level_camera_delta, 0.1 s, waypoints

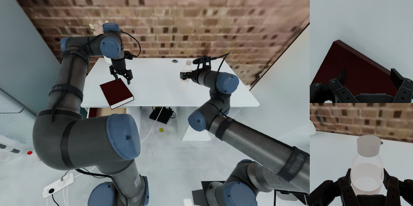R 194 396 589, -28 42 86, 95 -1 31, 60. L -208 466 581, -2 100 -4, 92 0 -40, 87. Camera 529, 0 76 65, 100 0 0

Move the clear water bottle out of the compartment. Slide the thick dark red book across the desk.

R500499500500499500460 L446503533501445500499
